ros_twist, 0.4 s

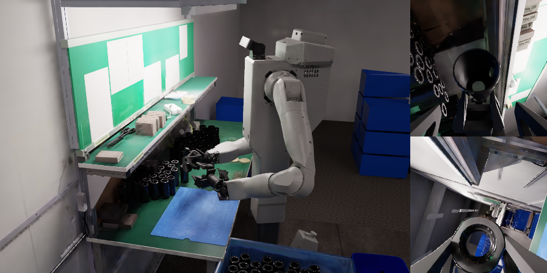R 441 -31 226, 68 69 24, 34 0 -94, 46. L 404 64 213, 66 -71 23, -33 0 94, 74. Camera 557 1793 1029, -11 -93 -34, -99 11 0

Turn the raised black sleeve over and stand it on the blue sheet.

right_twist: {linear: {x: -0.001, y: 0.003, z: 0.000}, angular: {x: 0.00, y: 0.01, z: 0.00}}
right_gripper: {position: 0.040}
left_twist: {linear: {x: 0.090, y: -0.066, z: 0.020}, angular: {x: 0.01, y: -0.01, z: 0.02}}
left_gripper: {position: 0.065}
